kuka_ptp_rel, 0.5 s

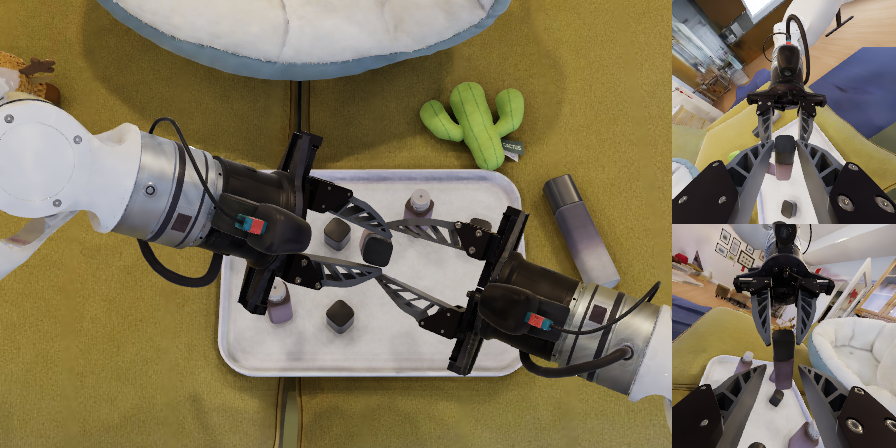R joints -91 -52 82 -74 15 -40 55, 455 -153 125, 48 87 -13, 79 -37 49, 42. L joints 36 -64 -22 -73 -13 -14 -55, 447 -127 164, -7 -84 -55, -80 37 -47, 26. Camera 117 -82 895, 44 -2 -90, -5 -100 0

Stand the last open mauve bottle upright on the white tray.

R: PTP_REL {A1 0.76, A2 -1.05, A3 -0.67, A4 0.02, A5 -1.75, A6 0.73, A7 -1.26}
R: GRIP(11.2)
L: GRIP(11.1)
